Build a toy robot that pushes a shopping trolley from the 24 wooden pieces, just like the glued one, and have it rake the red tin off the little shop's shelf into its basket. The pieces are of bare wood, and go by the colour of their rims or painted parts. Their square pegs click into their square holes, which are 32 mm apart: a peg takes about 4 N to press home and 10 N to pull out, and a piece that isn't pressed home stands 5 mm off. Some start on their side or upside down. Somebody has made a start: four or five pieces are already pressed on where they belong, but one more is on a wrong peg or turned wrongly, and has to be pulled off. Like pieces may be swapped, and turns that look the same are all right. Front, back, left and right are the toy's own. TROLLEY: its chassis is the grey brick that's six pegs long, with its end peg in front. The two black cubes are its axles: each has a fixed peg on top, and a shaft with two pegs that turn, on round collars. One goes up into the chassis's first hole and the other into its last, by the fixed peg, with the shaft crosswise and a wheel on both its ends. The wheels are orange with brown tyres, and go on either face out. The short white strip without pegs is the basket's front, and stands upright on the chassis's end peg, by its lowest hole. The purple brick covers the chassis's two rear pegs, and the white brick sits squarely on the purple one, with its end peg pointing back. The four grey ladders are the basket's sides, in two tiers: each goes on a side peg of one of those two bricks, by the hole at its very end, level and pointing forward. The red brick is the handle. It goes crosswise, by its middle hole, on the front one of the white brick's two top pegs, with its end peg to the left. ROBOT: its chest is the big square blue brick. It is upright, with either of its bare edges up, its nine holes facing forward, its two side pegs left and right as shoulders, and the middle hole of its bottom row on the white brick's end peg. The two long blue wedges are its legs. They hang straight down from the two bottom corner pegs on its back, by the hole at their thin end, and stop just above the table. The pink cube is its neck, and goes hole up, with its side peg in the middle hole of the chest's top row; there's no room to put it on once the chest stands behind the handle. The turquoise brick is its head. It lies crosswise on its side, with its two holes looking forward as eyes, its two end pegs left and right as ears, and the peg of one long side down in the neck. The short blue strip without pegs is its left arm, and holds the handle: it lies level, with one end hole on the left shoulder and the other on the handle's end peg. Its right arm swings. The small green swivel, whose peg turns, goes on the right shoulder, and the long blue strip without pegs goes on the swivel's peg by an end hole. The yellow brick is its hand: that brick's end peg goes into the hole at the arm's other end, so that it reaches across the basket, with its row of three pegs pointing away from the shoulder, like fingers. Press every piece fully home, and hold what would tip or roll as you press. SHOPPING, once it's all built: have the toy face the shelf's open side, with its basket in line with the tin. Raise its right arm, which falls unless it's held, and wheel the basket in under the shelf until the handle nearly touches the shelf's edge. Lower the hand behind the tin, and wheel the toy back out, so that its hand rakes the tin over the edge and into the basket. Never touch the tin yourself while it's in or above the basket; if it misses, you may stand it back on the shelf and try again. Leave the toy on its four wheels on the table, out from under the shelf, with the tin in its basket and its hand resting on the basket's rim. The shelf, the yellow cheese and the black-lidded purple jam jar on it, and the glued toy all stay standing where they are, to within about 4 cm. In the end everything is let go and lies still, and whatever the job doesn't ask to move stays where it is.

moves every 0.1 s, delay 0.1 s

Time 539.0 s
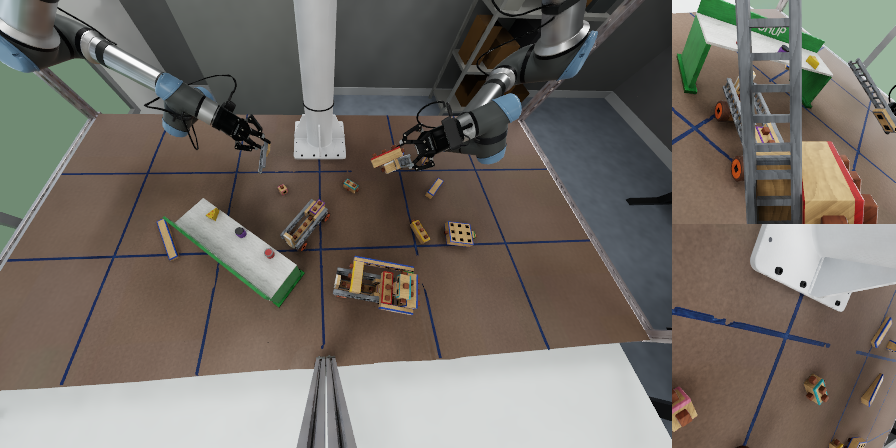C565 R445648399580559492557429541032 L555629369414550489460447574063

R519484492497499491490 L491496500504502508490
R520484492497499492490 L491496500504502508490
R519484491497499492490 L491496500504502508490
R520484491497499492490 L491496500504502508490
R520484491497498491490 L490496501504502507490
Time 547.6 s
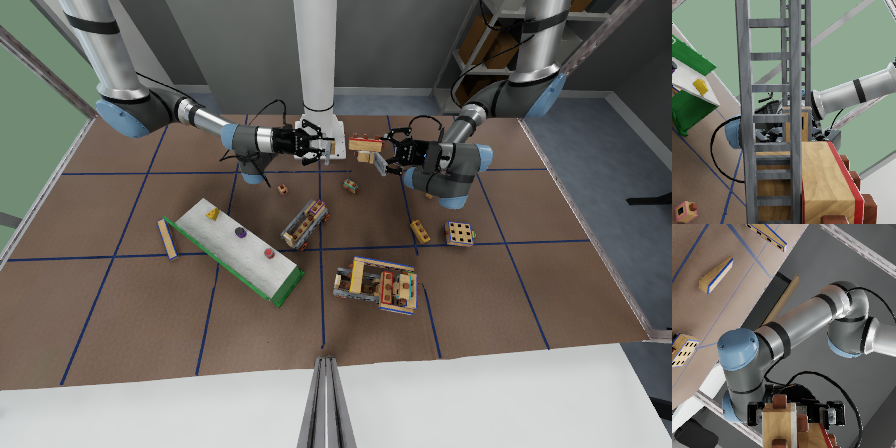C565 R506620373600502494505419558032 L534619369402511519502420559063

R517511496
R513508498
R512506499
R512505500
R512504500
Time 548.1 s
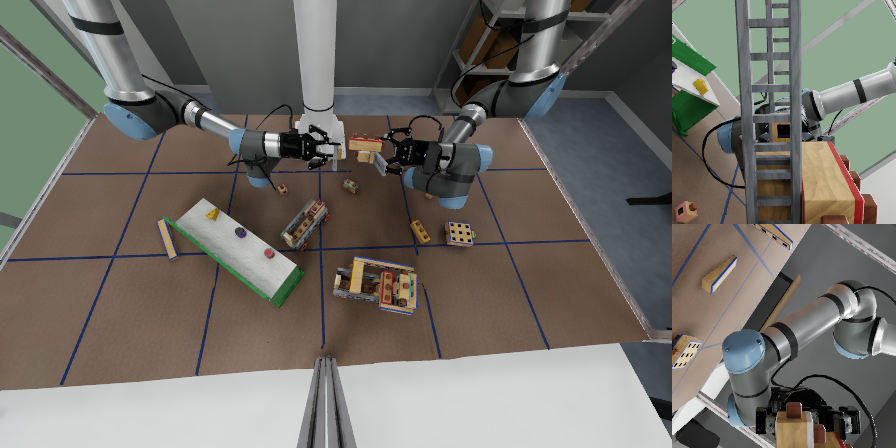C565 R511623371600502494505419558032 L534619369402511519502420559063

R512503500
R511503500
R511503500
R509503500
R509502501
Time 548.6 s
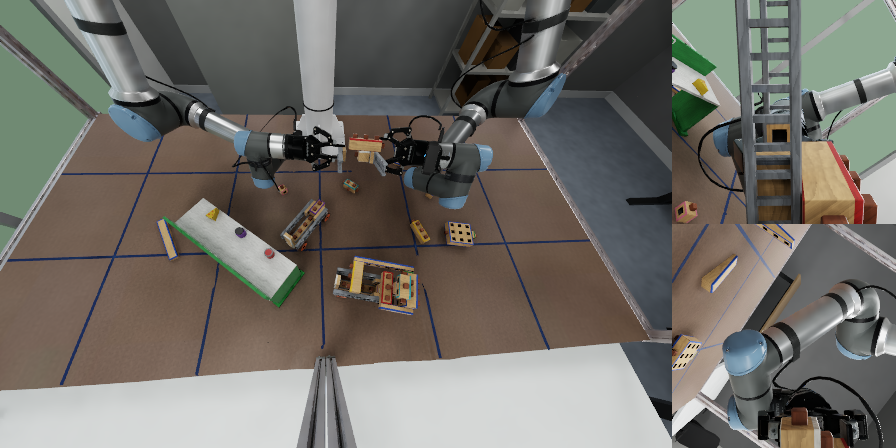C565 R514624371600502494505419558032 L534619369402511519502420559063

R508501501
R507501501
R507501501
R506501501500500501490
R506501502
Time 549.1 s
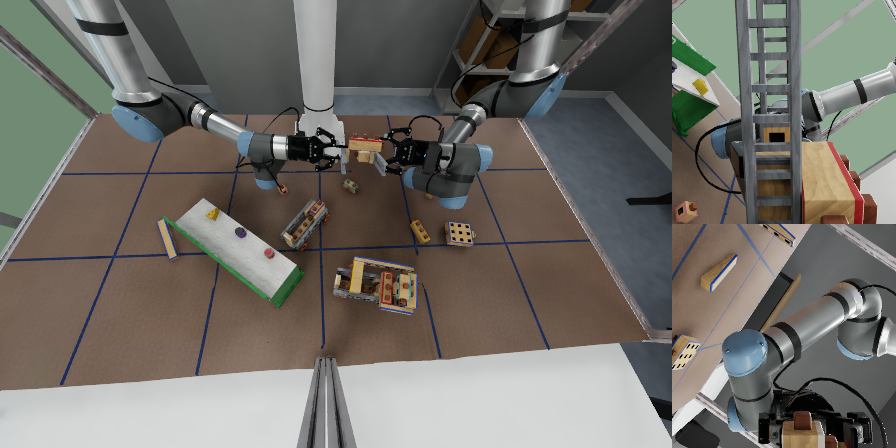C565 R516624371600502494505419558032 L534619369402511519502420559063

R506501502
R505500502
R505499502
R505499502
R505500502
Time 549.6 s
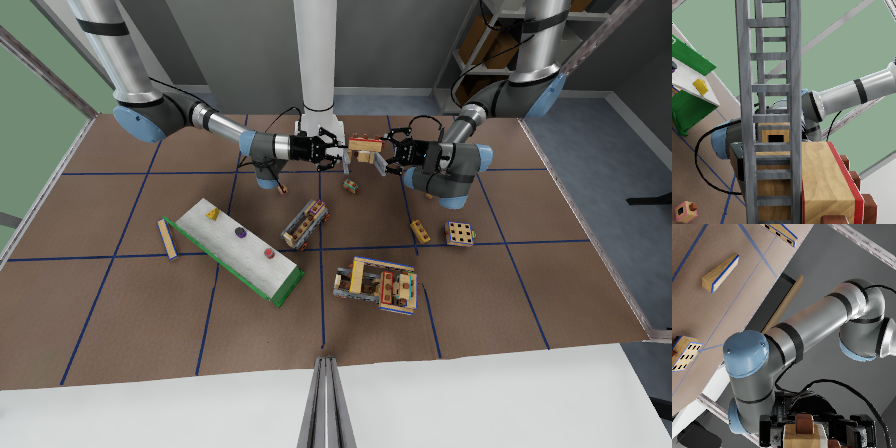C565 R518624371600502494505419558032 L534619369402511519502420559063

R505501502
R505501502
R505501501
R504501501
R504501501
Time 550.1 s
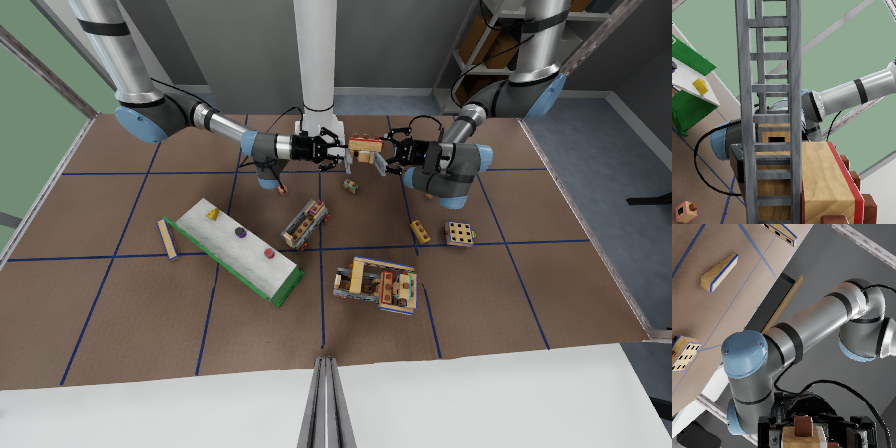C565 R519624371600502494505419558032 L534619369402511519502420559063

R503501502
R503500502
R502500502
R501500502
hold
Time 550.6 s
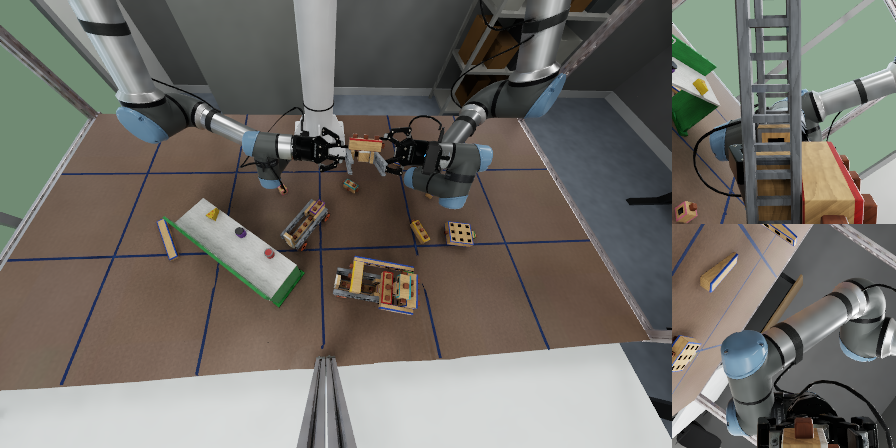C565 R520624371600502494505419558032 L534619369402511519502420559063

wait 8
R501500499
R502500500
R503500500
R504500500
R504501500
R504501500
R504501500
R504501499
R505501499
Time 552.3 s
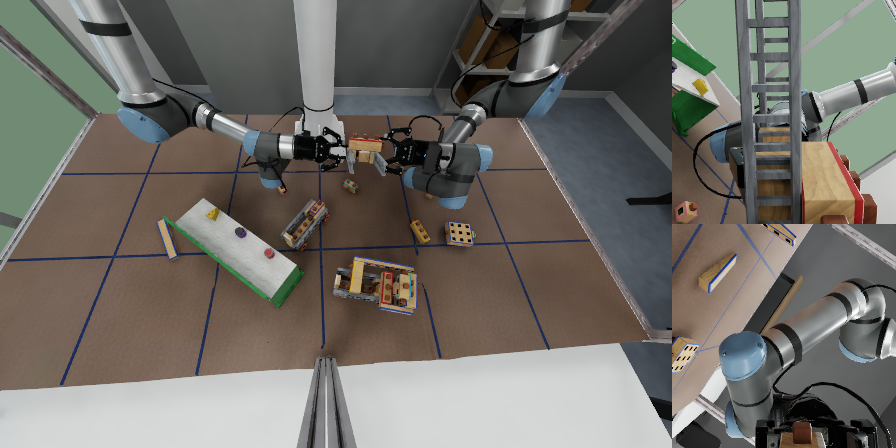C565 R521624371600502494505419558032 L534619369402511519502420559063

R505501500
R504500500
R503500500
hold
hold
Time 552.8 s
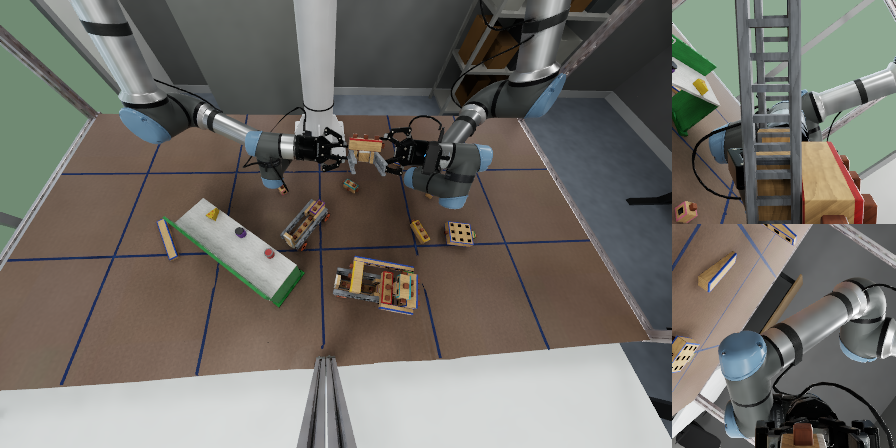C565 R522624371600502494505419558032 L534619369402511519502420559063

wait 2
R502501500
R503501500
R503501500
R503500500
R503500500
R503500500
R504500500
